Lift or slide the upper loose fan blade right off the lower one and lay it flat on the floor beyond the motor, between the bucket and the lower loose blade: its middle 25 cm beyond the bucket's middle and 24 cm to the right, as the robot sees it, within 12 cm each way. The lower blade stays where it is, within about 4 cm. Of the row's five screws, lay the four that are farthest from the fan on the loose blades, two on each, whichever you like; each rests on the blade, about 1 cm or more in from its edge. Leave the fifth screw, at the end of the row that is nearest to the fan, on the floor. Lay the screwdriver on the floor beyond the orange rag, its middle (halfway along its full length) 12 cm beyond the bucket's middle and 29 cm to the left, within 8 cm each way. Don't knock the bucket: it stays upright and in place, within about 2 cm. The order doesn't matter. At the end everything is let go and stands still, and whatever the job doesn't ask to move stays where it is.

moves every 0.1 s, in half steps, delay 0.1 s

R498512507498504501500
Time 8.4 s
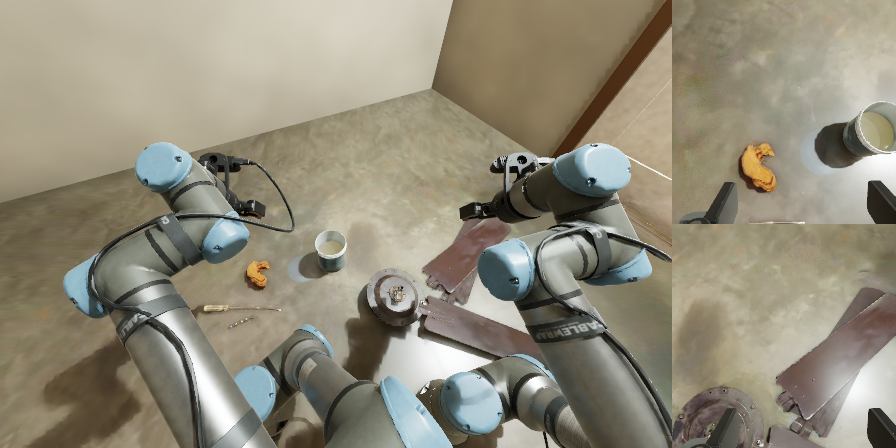C551 R590634359501587549600499500088 L437635364504588547600498495088

R492544524493512505500
R483592548485524512500
R479642565478536516500
R479684567471548521500
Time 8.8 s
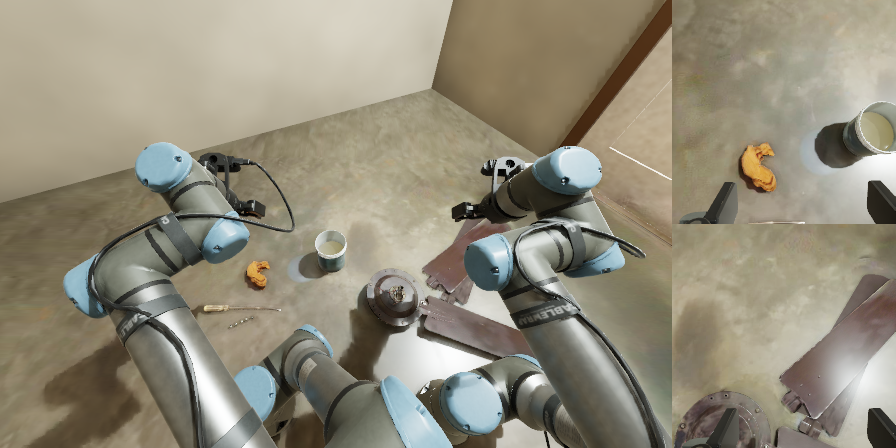C551 R588644365502590544600503491088 L437635364504588547600498495088

R484716555467556520500
R489736536464560519500
R496742512464562517500
R502732487467562514500
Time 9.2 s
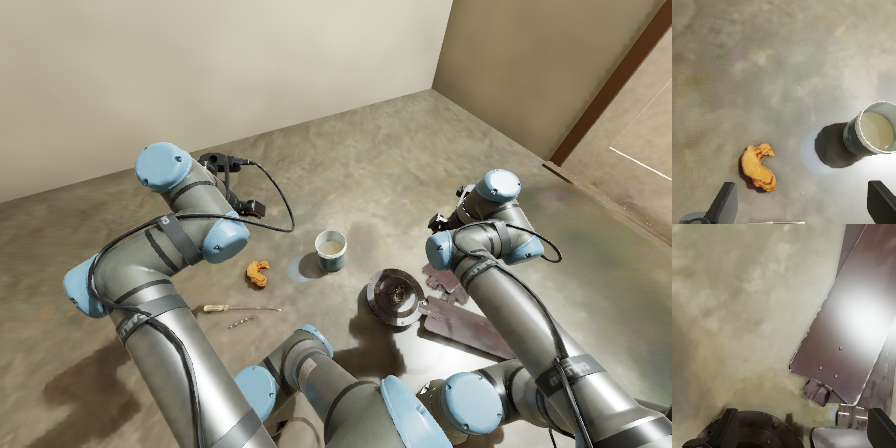C551 R585683374502597524589509456088 L437635364504588547600498495088

R507710466468560512500
R507676455472552506500
R508634457478540504500
R506582468486526503500
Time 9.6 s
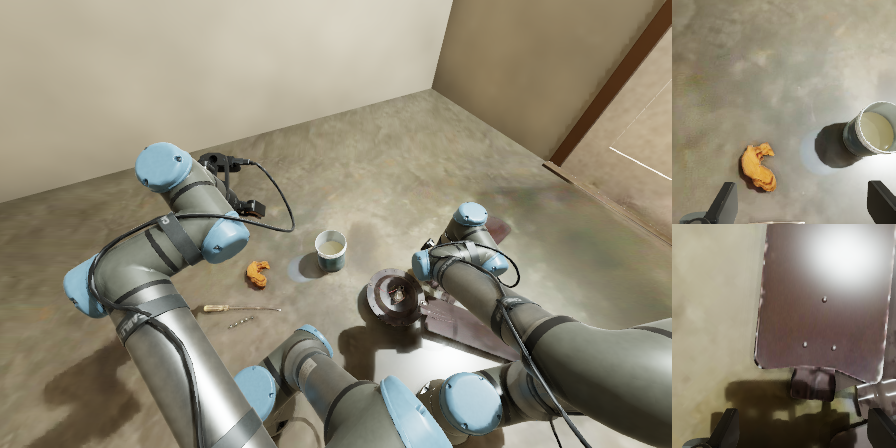C551 R586719368501600504568503427088 L437635364504588547600498495088

R503536484494512502500
R501508496
hold
hold
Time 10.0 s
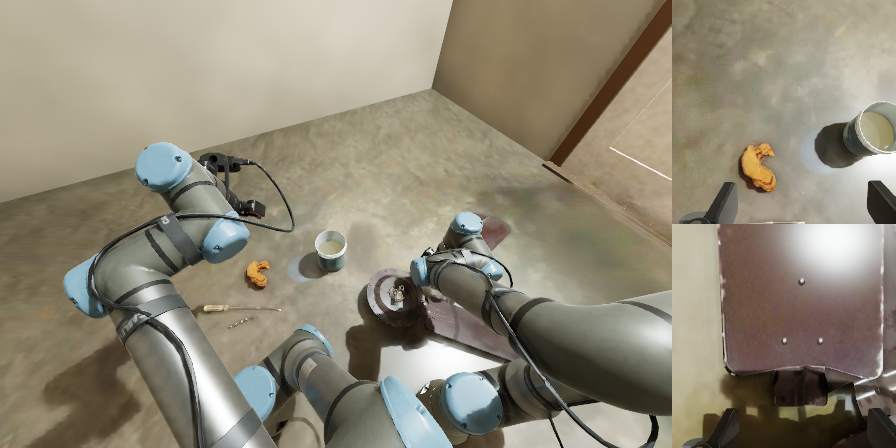C551 R586726365500600500562500421088 L437635364504588547600498495088

hold
L498502501
L491510503499504503500
L479522506498510505500
L465536510495516510500
L455548512494520513500
L447560513491524516500
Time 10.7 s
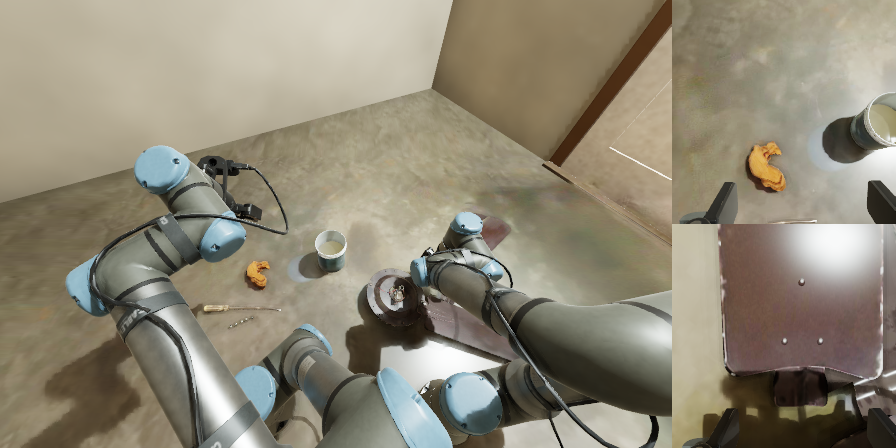C551 R586726365500600500562500421088 L433640365503589545599502488088

L439570509491528516500
L434578507489532517500
L431586504487534517500
L430594500486538520500
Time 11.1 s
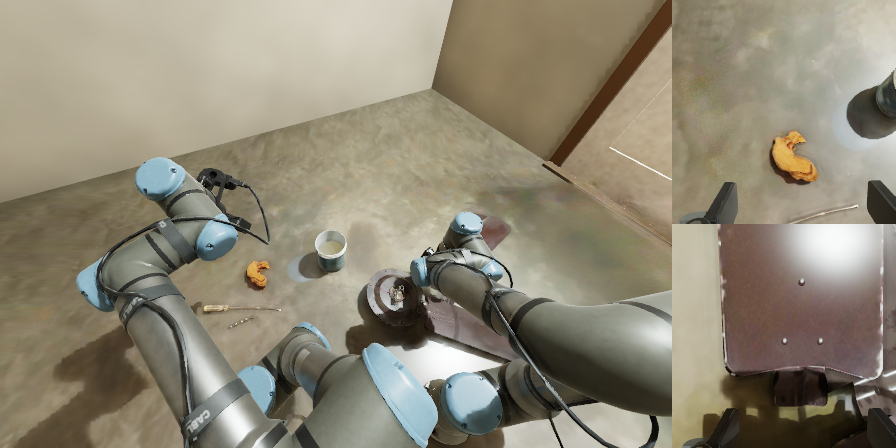C551 R586726365500600500562500421088 L422652367501592539595511470088

L428602496486542520500
L428606490485546518500
L430610483483546517500
L434612477482548515500
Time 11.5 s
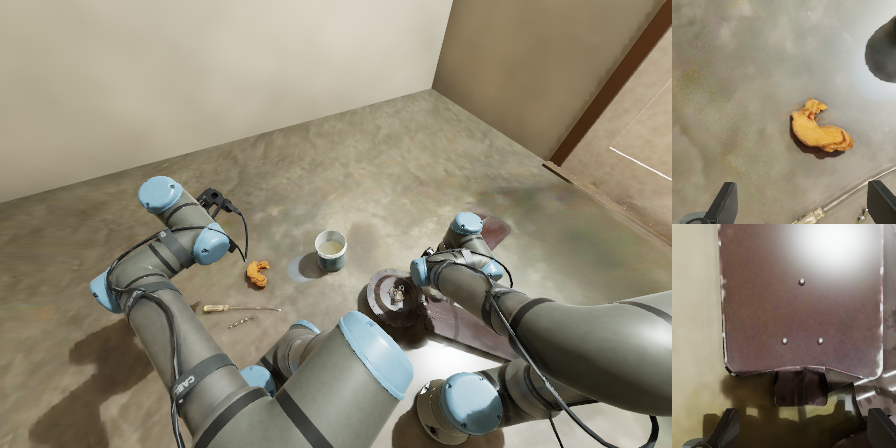C551 R586726365500600500562500421088 L411668366500595532584518448088

L439612471482548515500
L444612467483550512500
L450610461483548511500
L457606456484548508500
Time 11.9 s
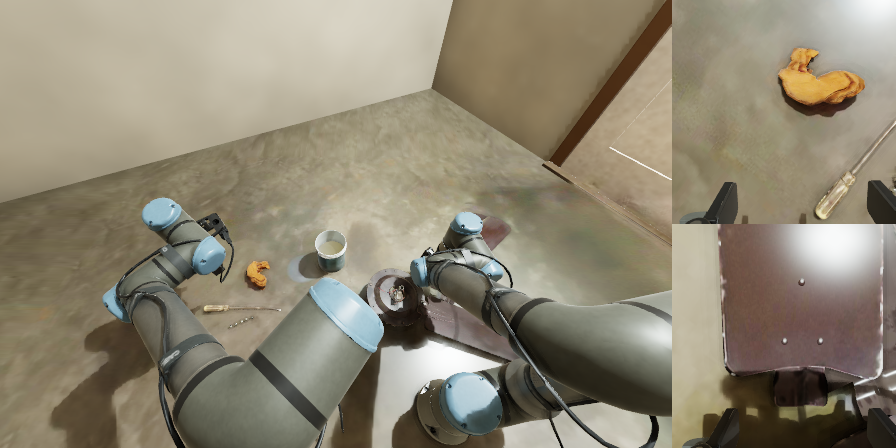C551 R586726365500600500562500421088 L399690361498598520559517421088

L464600453483548506500
L470594453485546505500
L475588454484544504500
L482580456486540503500
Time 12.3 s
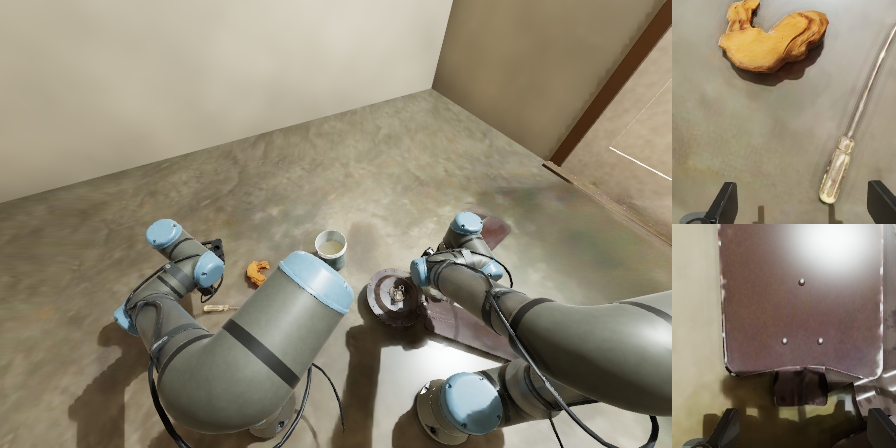C551 R586726365500600500562500421088 L392708353499599510533510406088

L487570458487536500500
L490560461489532500500
L492550465491528499500
L496542472494522500500
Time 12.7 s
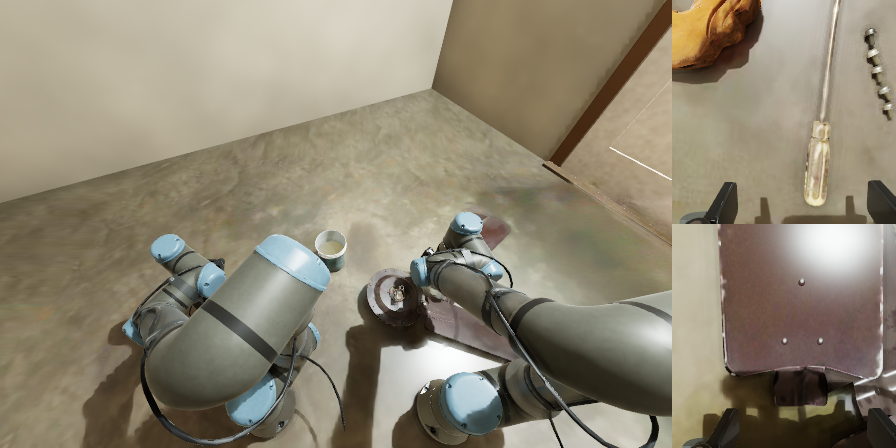C551 R586726365500600500562500421088 L390720345500600503511503401088

L499530479496516499500
L500518487497510499500
L498508494
L499504498
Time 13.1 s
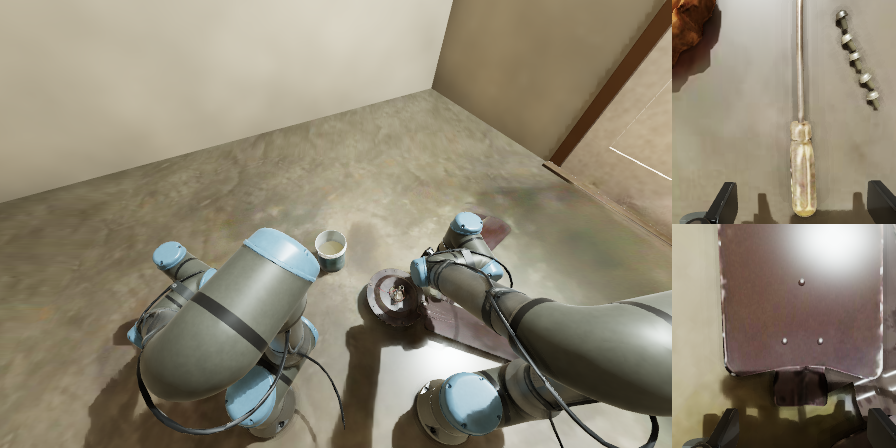C551 R586726365500600500562500421088 L389725342500600500501500400088

hold
hold
hold
R500508500500498500493 L504508499500498500490
R502516499500498500493 L506516498500496500490
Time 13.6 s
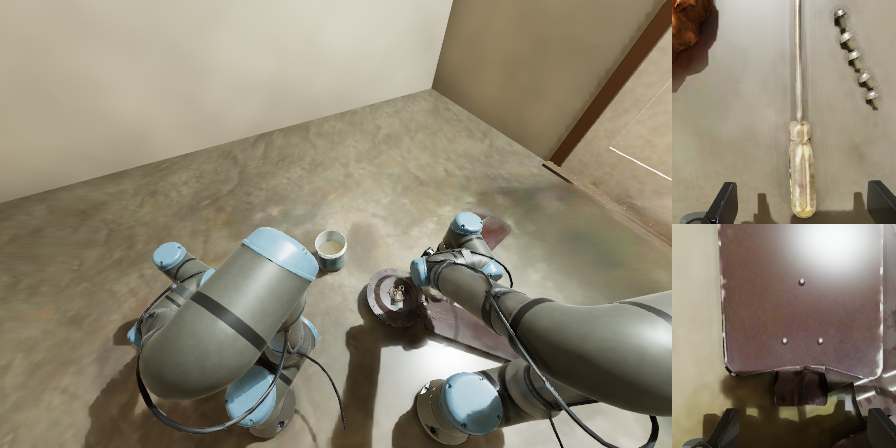C551 R586726365500600500562500421088 L389726342500600500501500400088

R502520499500496500494 L506518500500496500490
R502518499498498501494 L504518501500498500488
R502516499498498501494 L504516501500498500489
R501516497500498500493 L504516499500498500489
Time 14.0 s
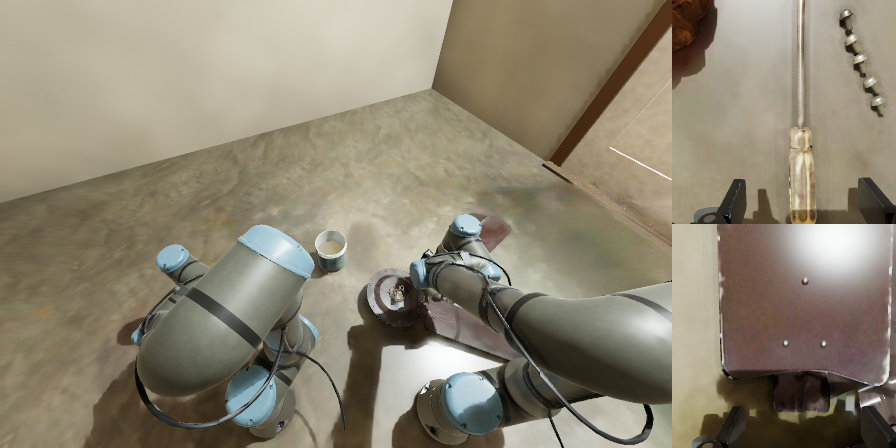C551 R586729365500600500563500422078 L390729341500600500503500400073

R500512500 L502512499
R501512497500500500493 L502512499498500501490
R500512500498500501494 L500512500498500501490
R502512499498500501494 L500512500500500500490
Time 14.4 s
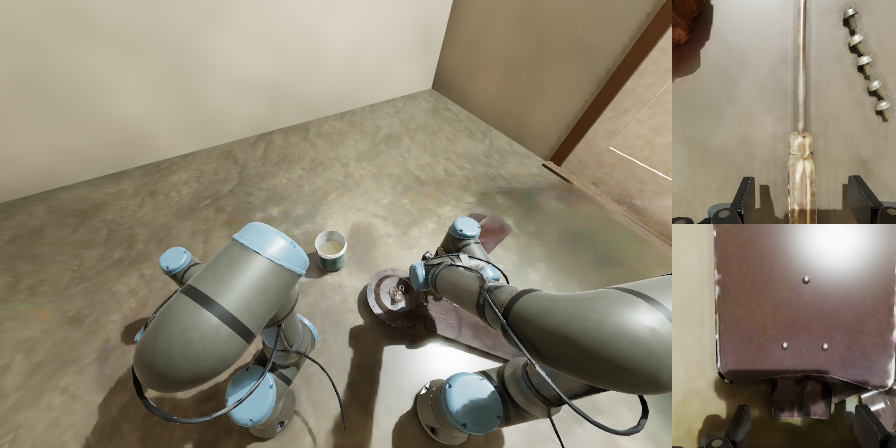C551 R586731365500600500564500423071 L390731341500600500504500400062

R500512500 L500510500
R502508499 L502508499
R499508498 L500508500
R500506500 L500506500
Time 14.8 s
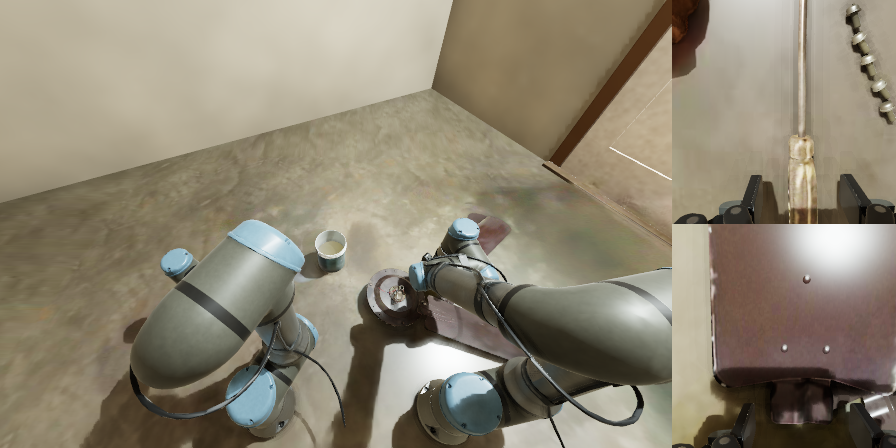C551 R587733365500600500564500423068 L390733341500600500504500400057

R500508500500500500493 L500506500500500500490
R500506500500500500493 L500506500500500500490
R500506500500500500494 L500506500500500500490
R499506498 L500506500
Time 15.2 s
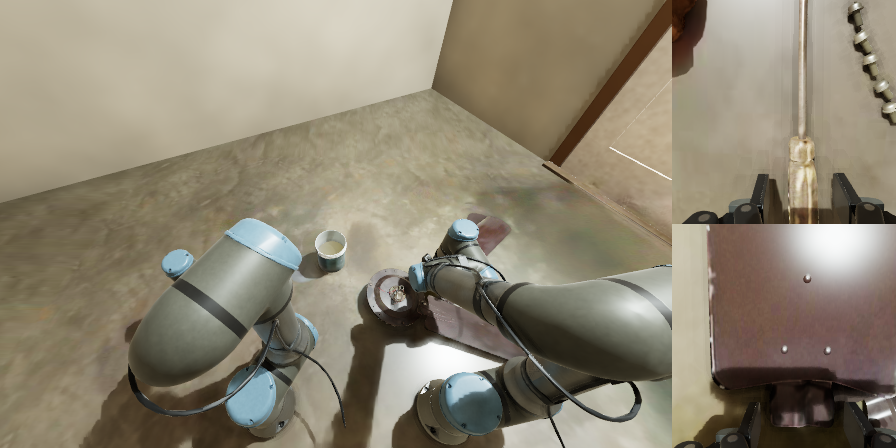C551 R587734365500600500564500423061 L390734341500600500504500400047

R499508498 L500506500
R501508497 L500506500
R502506499 L500506500
R502506499 L502506499
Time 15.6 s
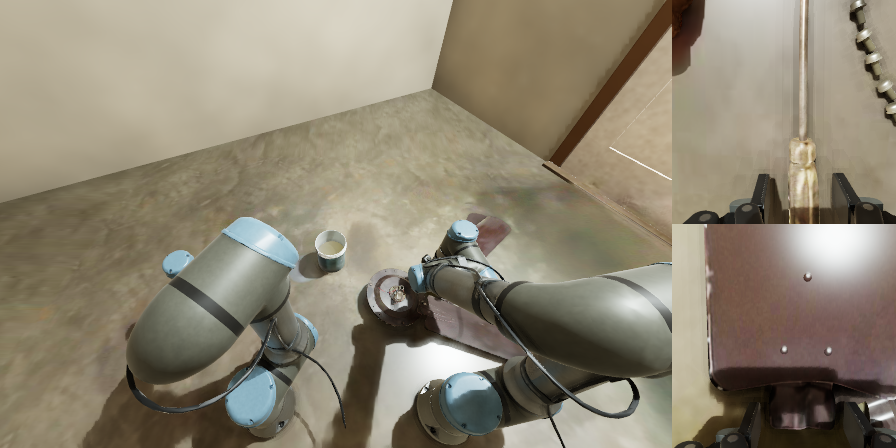C551 R586735365500600500564500423061 L390735341500600500504500400046

R500506500 L500506500
R500508500 L500506500
R502506499 L500504500
R502504499
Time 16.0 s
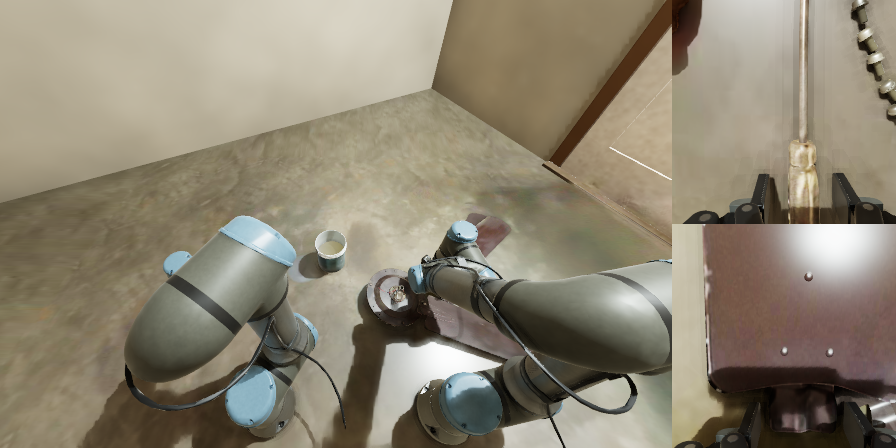C551 R586736365500600500564500423061 L390736341500600500504500400046

hold
hold
hold
hold
R500502500
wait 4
R500500500500500500460 L500500500500500500460
R500500500500500500460 L500500500500500500460
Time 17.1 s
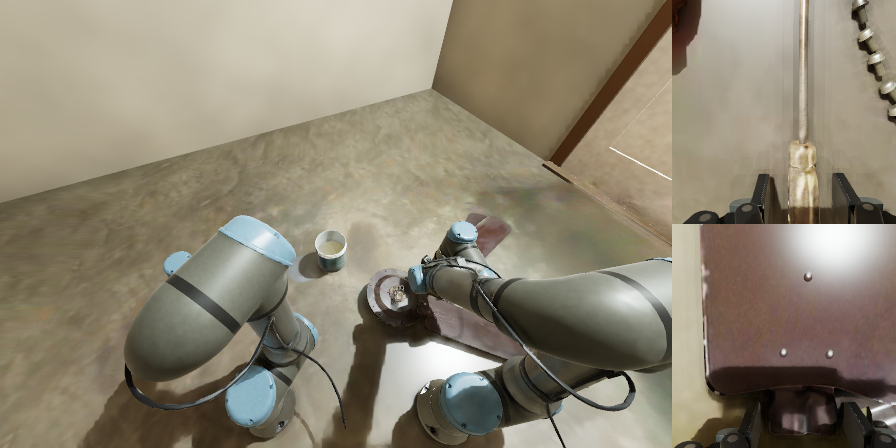C551 R587736365500600500564500423061 L390736341500600500504500400047

R500500500500500500460 L500500500500500500460
R500500500500500500460 L500500500500500500471
R500500500500500500460 L500500500500500500480
R500500500500500500460 L500500500500500500480
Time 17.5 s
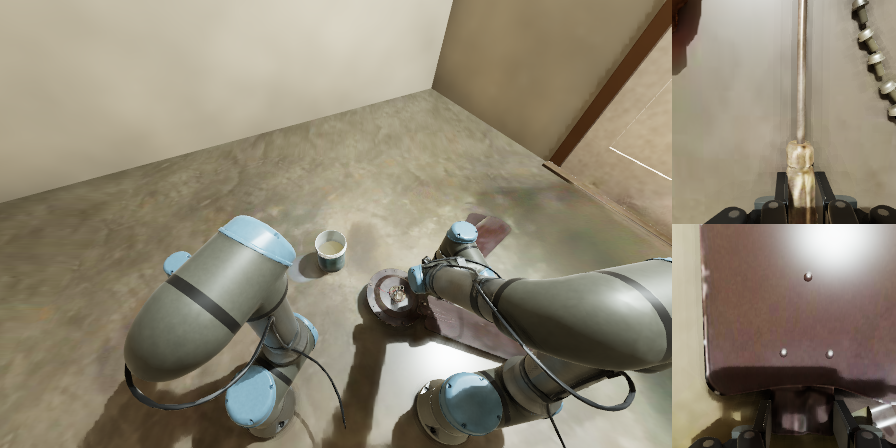C551 R587736365500600500564500423046 L390736341500600500504500400021

L500500500500500500480
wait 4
R500492500 L500488500
R500484500 L500478500
R500476500 L500468506
R499476503 L498470513
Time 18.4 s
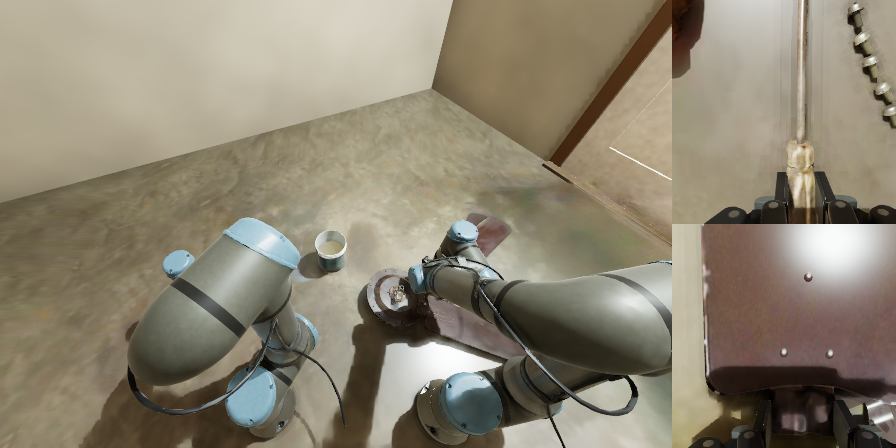C551 R587735365500600500564500423046 L391734341501600500504500400021

R499476503 L499472522
R499476503 L500476523
R499482503 L500484517
R499490503 L500492506
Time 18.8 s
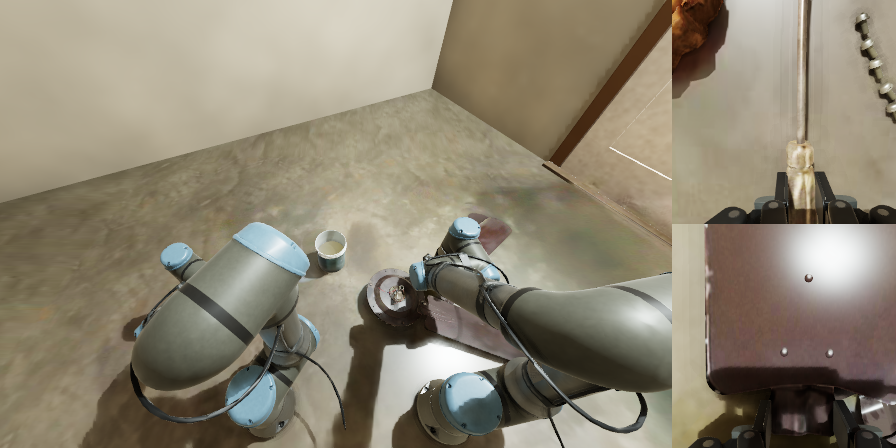C551 R587731365500600500564500423046 L391729344501600500504500400021

hold
hold
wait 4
R496500506 L499488503
R492500513500496500490 L499476504
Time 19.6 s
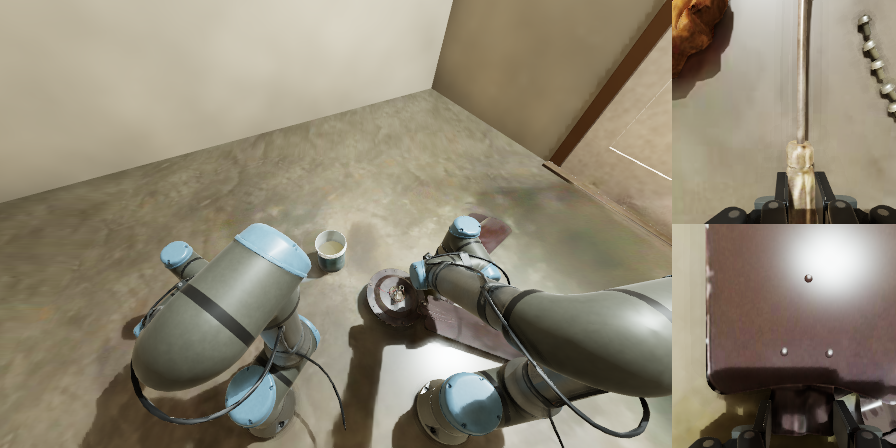C551 R587730365500600500564500423046 L391729345500600500504500400021

R489502517 L498466507
R488502515500494500490 L500468506
R488502515 L500472513
R487500517500494500490 L500474519
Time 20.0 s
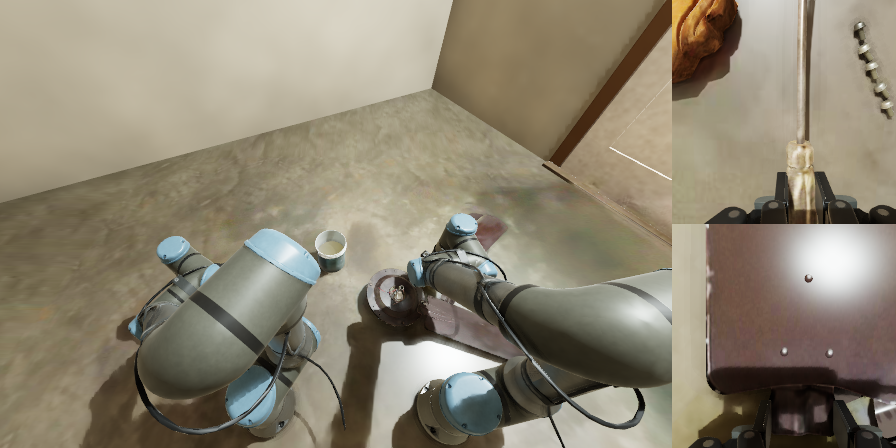C551 R585730368500600500566500425046 L391724346501600500504500400021

R489502517 L502476525
R490502514499494498490 L502478523
R490502514499496498490 L503486526
R488500515500494500490 L502490529
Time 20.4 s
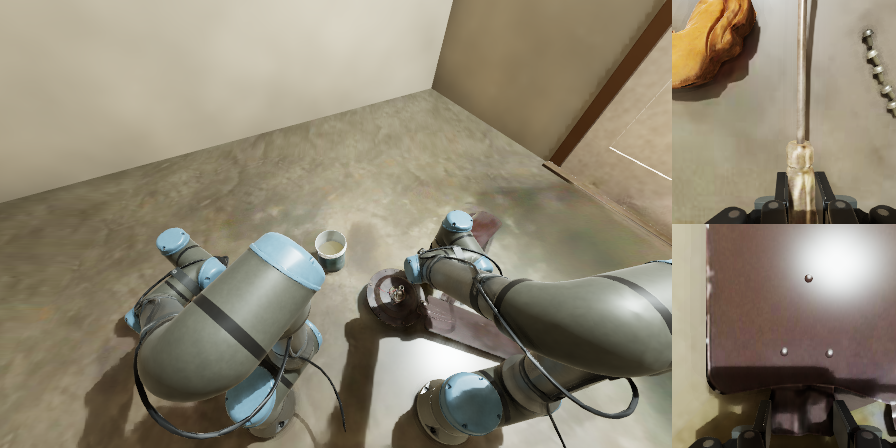C551 R583730371500600500568500426046 L391719349500600500504500400021

R487502517500494500490 L503494533
R488502515500494500490 L503494531
R488502515500494500490 L503498531
R490502514 L503500531
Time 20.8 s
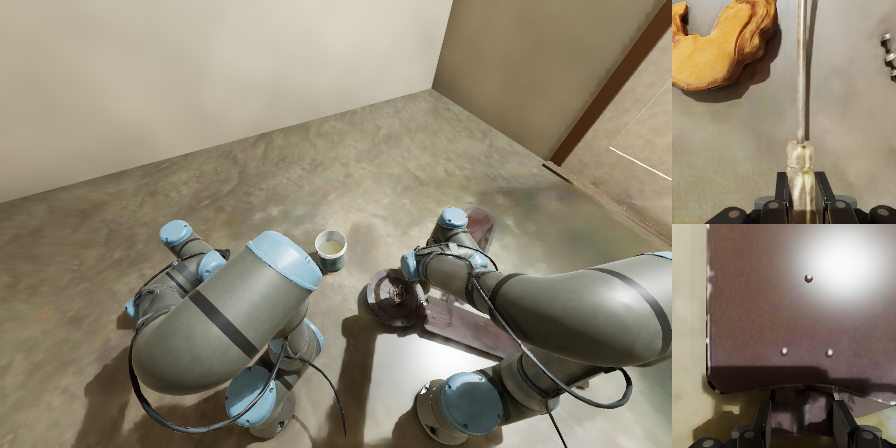C551 R580730374500600500570500429046 L392718355500600500504500400021

R486502516498494501490 L503500533
R486502516 L503500533
R486500516500494500490 L503500533
R488502515500494500490 L503502533
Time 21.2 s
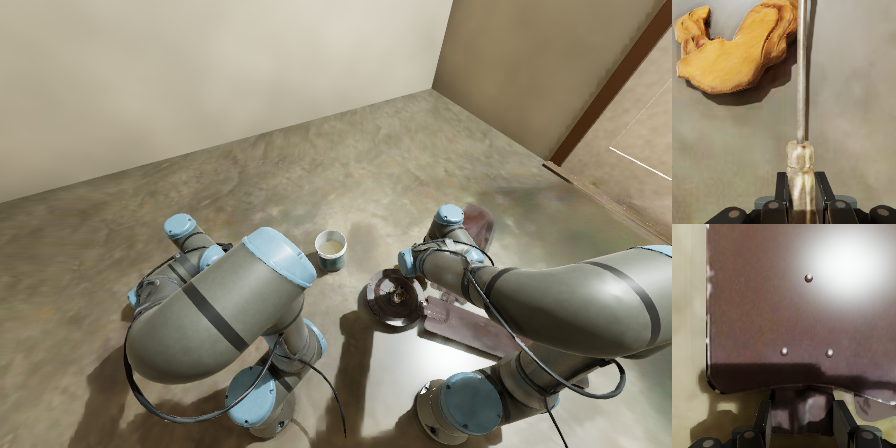C551 R578730377500600500572500431046 L393718360500600500504500400021

R486502516500492500490 L501500533
R488502515500494500490 L501500532
R488502513500494500490 L501500533
R488502515500494500490 L503500533
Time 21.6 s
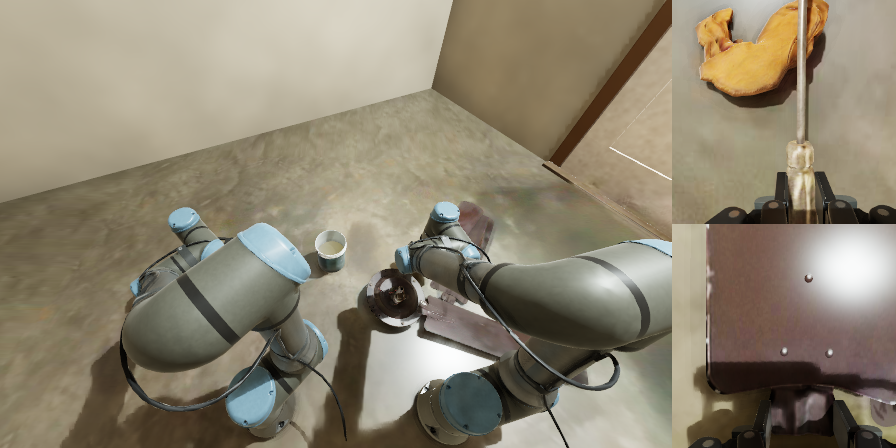C551 R576730379500600500575500434046 L393718365500600500504500400021

R486502516500494500490 L504500535
R488502513500494500490 L503500531
R488502513500494500490 L503502533
R488502513500492500490 L503502533
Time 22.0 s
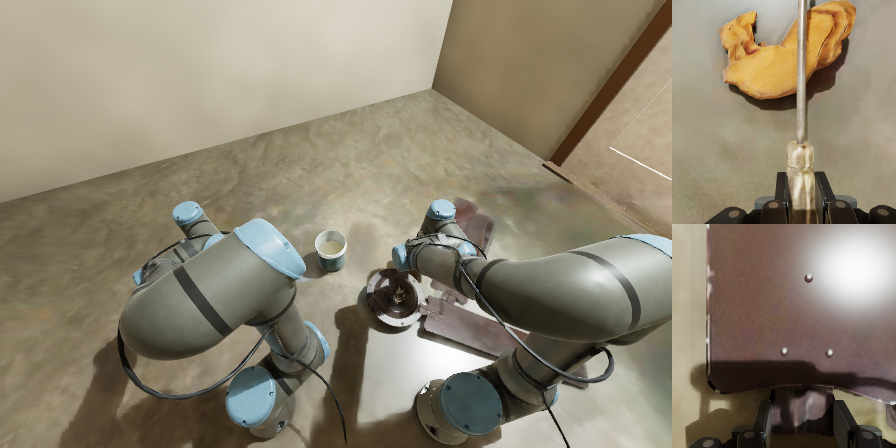C551 R574730382500600501577501437046 L394718372500600500504500400021

R486502516497492499490 L503500533
R488502513497494499490 L503500531
R486502514500494500490 L503500531
R487502511500492500490 L503502533
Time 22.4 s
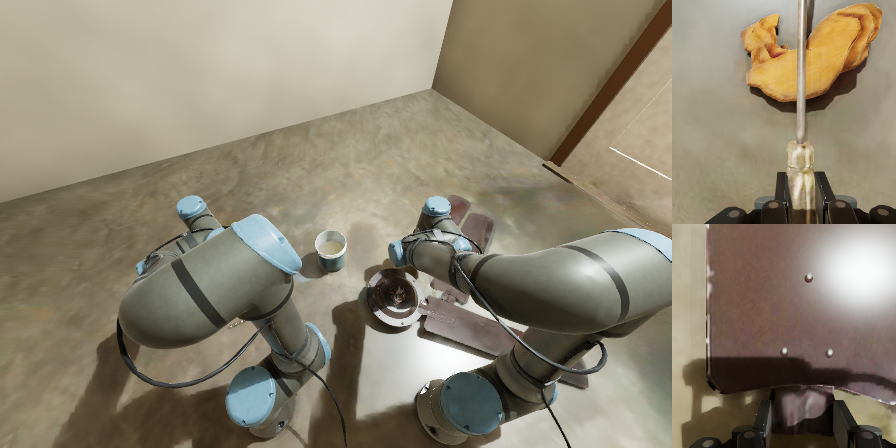C551 R571730385500600500580500440046 L394718378500600500504500400021

R485502516500492500490 L503502533
R486502514500492500490 L505502530
R486502514500492500490 L505500530
R485502512500492500490 L503500533
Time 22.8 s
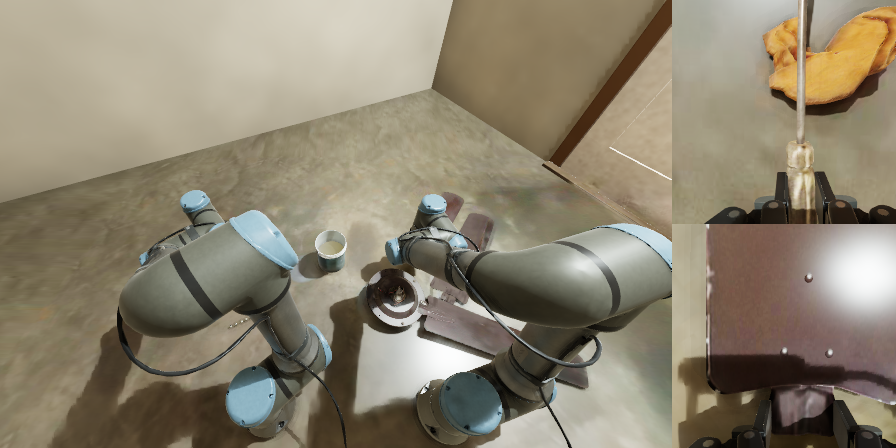C551 R569730387500600500582500443046 L395718383500600500504500400021

R486502514500492500490 L504500535
R487502511500492500490 L503502533
R485502512500490500490 L505502532
R483502512498490501490 L503502533
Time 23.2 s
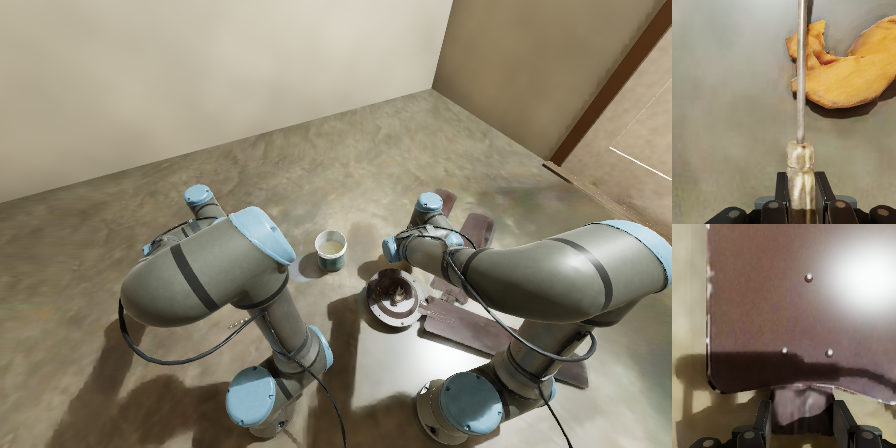C551 R566730389500600500585500448046 L395718389500600500504500400021

R483502512498490501490 L503500533
R485502512500492500490 L503500531
R484502508500490500490 L503502531
R484502508500490500490 L503502533
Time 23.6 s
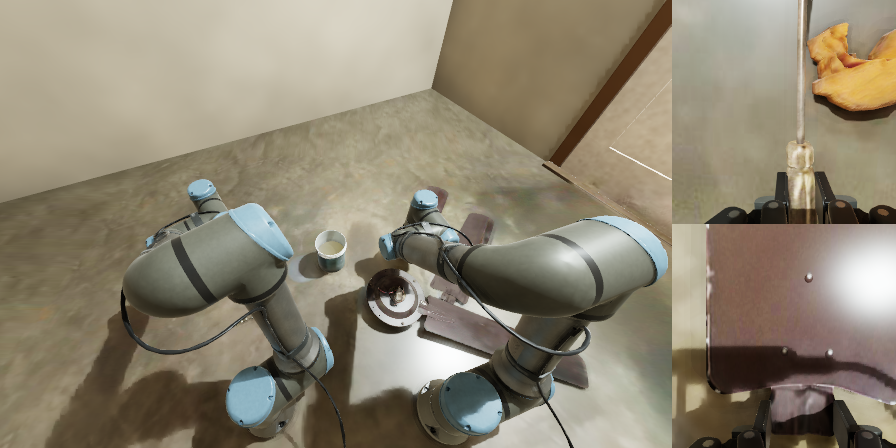C551 R564730391500600500588500453046 L396718394500600500504500400021

R482502509499488498490 L504502535
R484502508499490498490 L505500532
R483502506500488500490 L505502530
R483502506500488500490 L503502533
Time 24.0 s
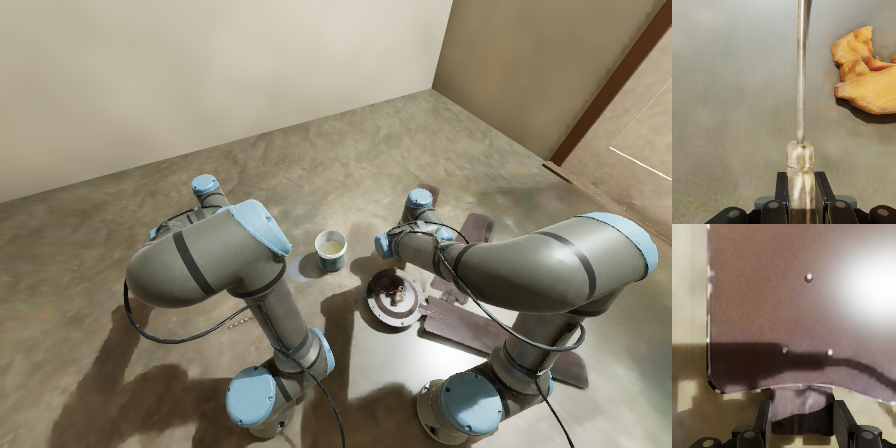C551 R560730393500600500591500459046 L397718400500600500504500400021

R481502505500486500490 L504502535
R481502505500486500490 L503500533
R484502502500488500490 L505502530
R481502500498490501490 L503504531
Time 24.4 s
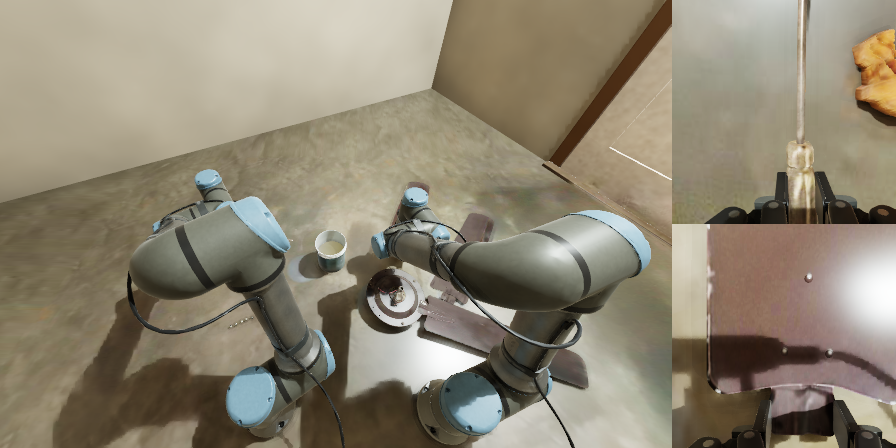C551 R557730394500600500594500466046 L397718405500600500504500400021

R479502501500492500490 L503506533
R481502500500492500490 L503506531
R480504499500492500490 L504512528
R482504498498492501490 L503520526
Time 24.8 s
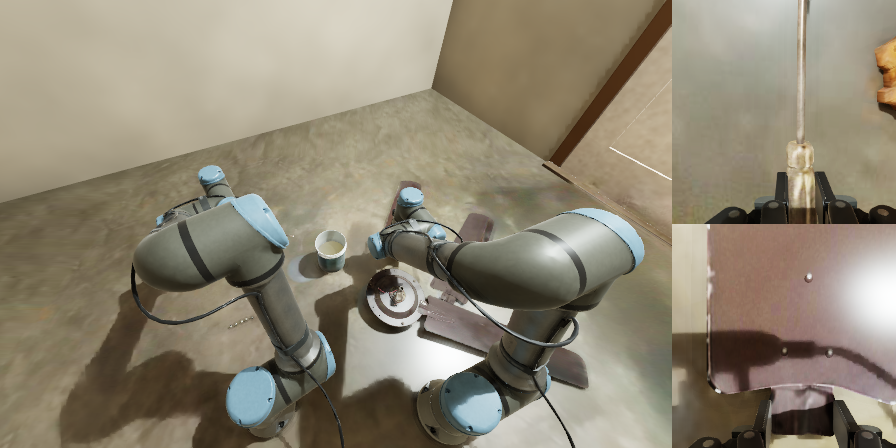C551 R553730394500600501596500472046 L398719412500600500504500400021

R480504497498492501490 L503524526
R480502499500492500490 L502522525
R480504499499492498490 L502524516
R483508500499492498490 L502530510
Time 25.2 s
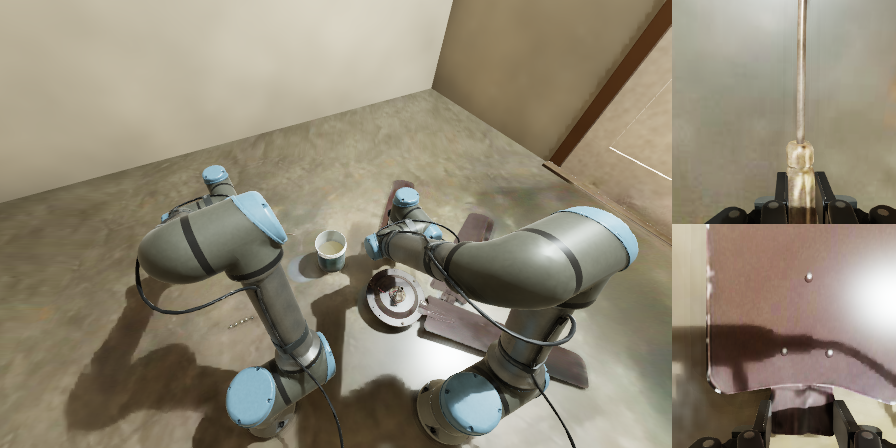C551 R550730394500600500597500477046 L398723416500600500504500400021

R482510498500492500490 L501534508
R484510497500492500490 L502534506
R487514498 L501532504
R491518499 L503534501
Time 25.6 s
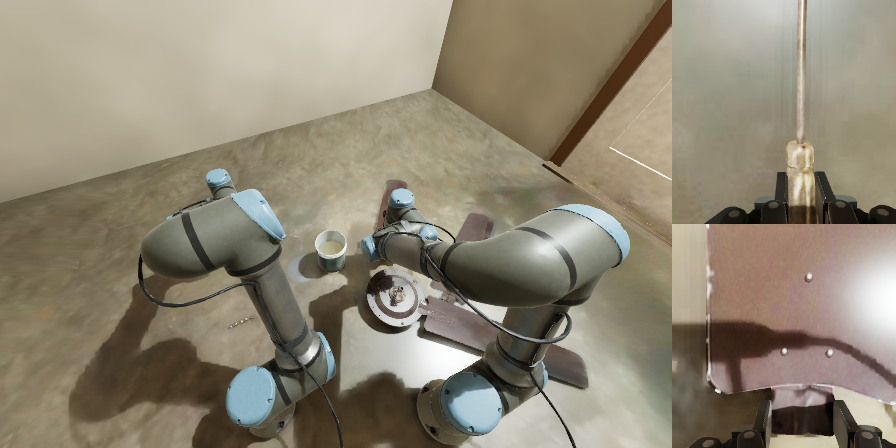C551 R547731394500600500598500481046 L398728417500600500504500400021

R494520500 L502534499
R495518498 L502532499
R497516497 L500522500
R499514496 L500518500
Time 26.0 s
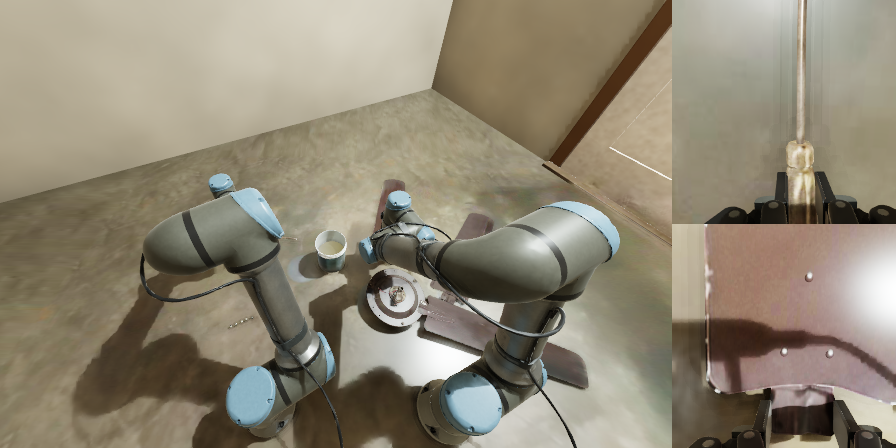C551 R545734394500600500598500482046 L398733417500600500504500400021

R501514497 L500514500
R501512497 L502514499
R501510497 L501510497
R501508497500500500518 L501508497498500501520
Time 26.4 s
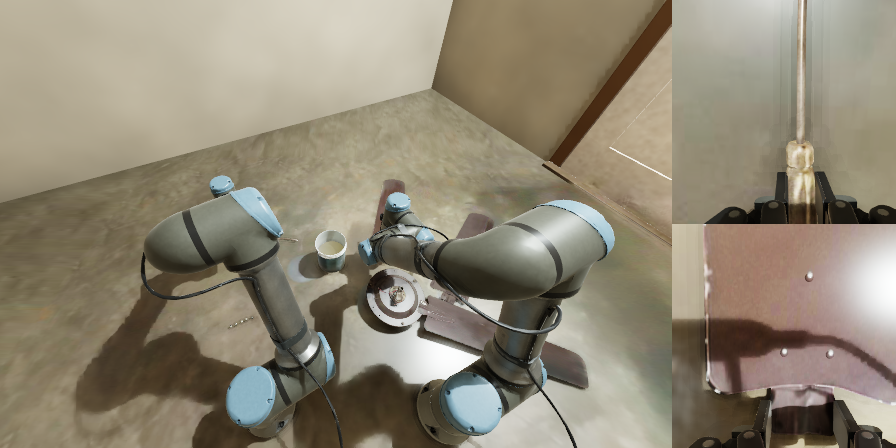C551 R545736394500600500598500482046 L398735417500600500504500400021

R503508497500500500518 L500506500498500501520
R503506497500500500518 L500504500500500500520
R501502497498500501511 L501500502500500500513
R502492499 L502490499
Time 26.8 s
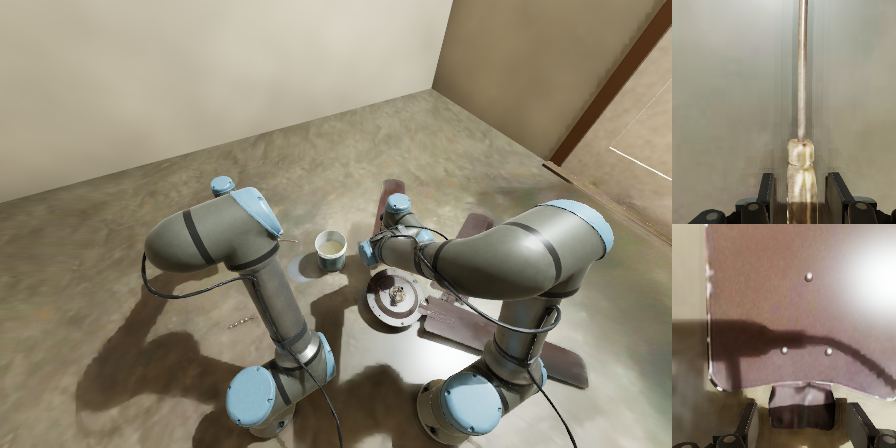C551 R545736394500600501598500482064 L398736417500600500504500400041

R502482499 L500480500
R502472499 L501470502
R502468499 L499466503
R502466499 L501464502
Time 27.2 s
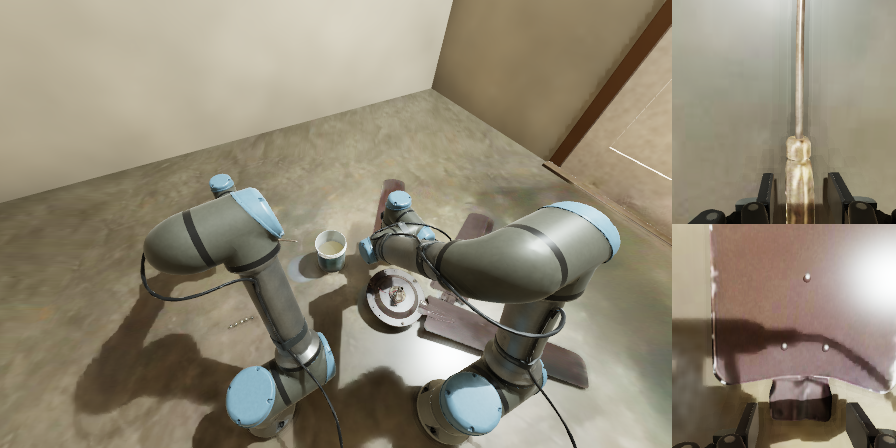C551 R545734394500600500598500482064 L399733417500600499504499400041

R502468499 L501466502
R502480499 L501478502
R500492500 L499490503
hold
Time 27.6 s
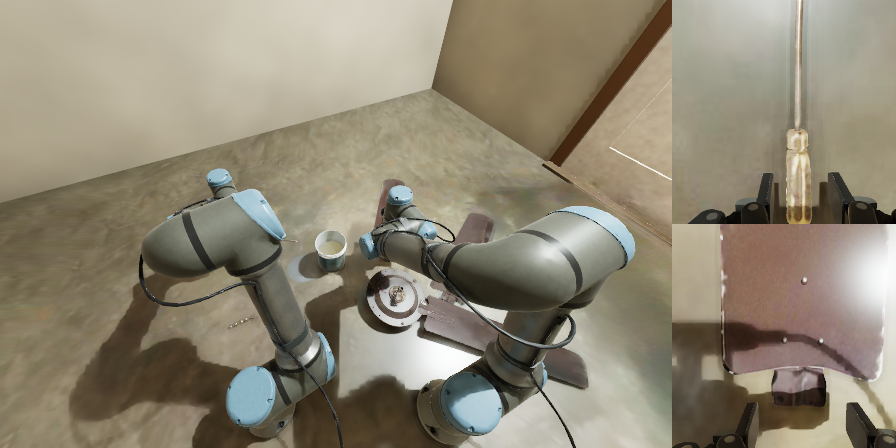C551 R545728394500600500598500482064 L399727417500600499504499400041

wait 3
R509498501
R526490508
R556478514501498504500
R586462520503498508500
R616450520505496509500
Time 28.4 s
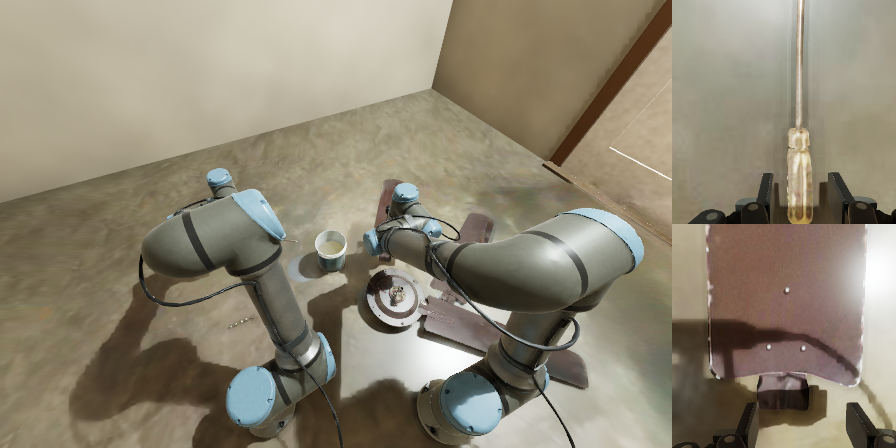C551 R551726395498600500598502482064 L398727417500600500504500400041

R640438518505498509500
R663428509508496510500
R682418498510496511500
R698410484514496510500
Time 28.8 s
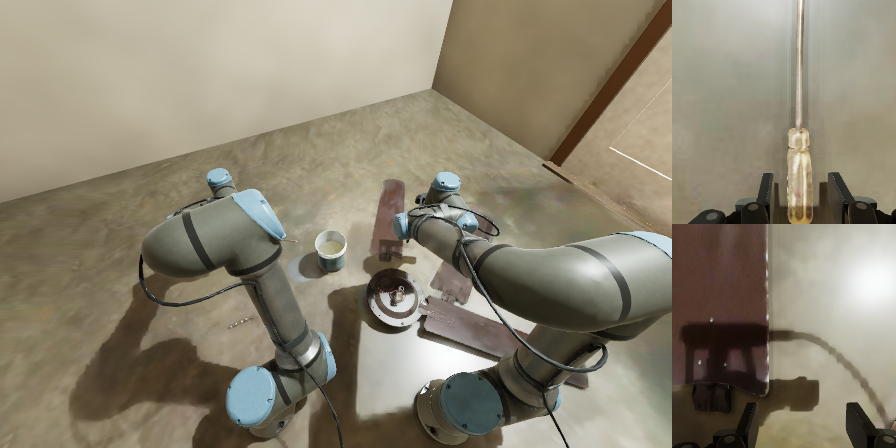C551 R577714398492600504598508485064 L398727417500600500504500400041

R710404465516496509500
R716400444519496506500
R715396423521494505500
R709394401522496501500
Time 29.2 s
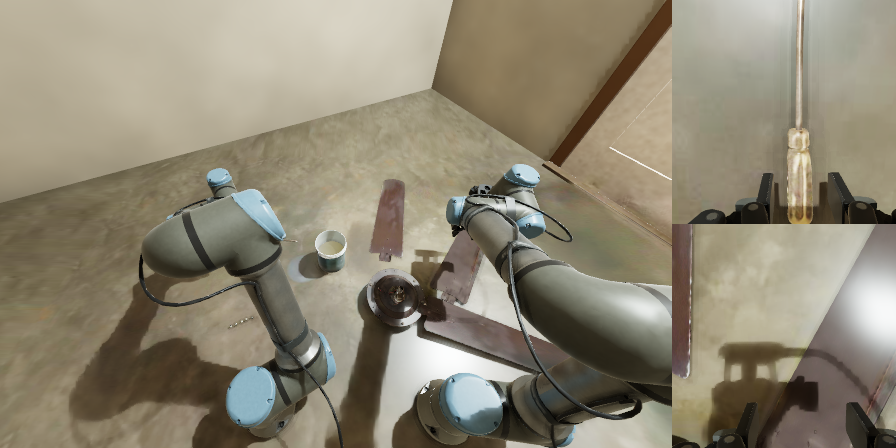C551 R610700393487598512598514488064 L398727417500600500504500400041

R696394383523496498500
R681396365523496494500
R662396354523496492500
R643402349522496490500
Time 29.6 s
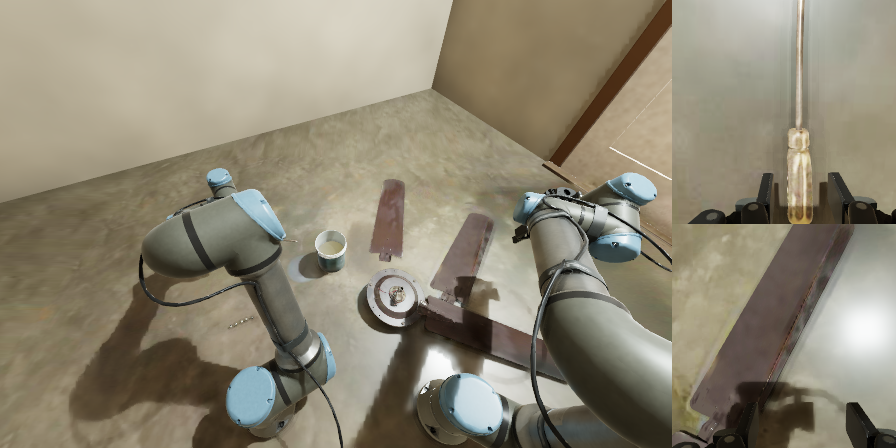C551 R649678369488595527599515493064 L398727417500600500504500400041

R620408348519498487500
R598416352516498486500
R576424364514498486500
R558436379512498487500
